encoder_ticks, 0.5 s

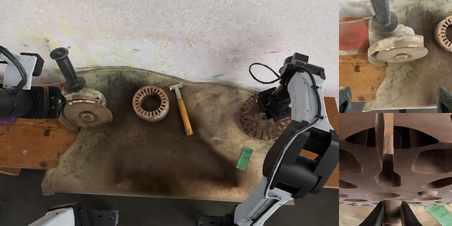R joints -19 116 94 -70 -1 46, 361 -345 90, -2 3 -100, -90 -43 0, 17. L joints 13 76 98 -83 7 12, 273 269 321, 49 -2 -87, -2 -100 1, 85. Camera 40 -41 822, 39 2 -92, 5 -100 0
1837,3366,3123,1250,2031,2574,17,2193,2911,3161,1099,2130,2183,85

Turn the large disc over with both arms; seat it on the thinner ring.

1840,3307,3206,1168,2036,2573,0,2211,2922,3085,1095,2213,2129,70
